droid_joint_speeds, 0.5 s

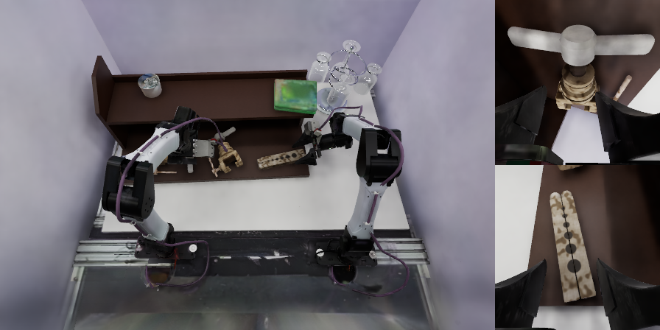R joints 1 123 82 -59 -70 -103, 361 -149 67, -9 94 -34, 100 10 0, 69. L joints -10 93 61 -41 -10 78, 345 310 89, 32 12 -94, -95 -3 -32, 66. Camera -167 39 971, 46 0 -89, 3 -100 2

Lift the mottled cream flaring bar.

[0.03, 0.11, 0.09, -0.06, 0.01, -0.08, 0.21, 0.01, 0.07, -0.07, 0.14, 0.00, 0.01, 0.24]
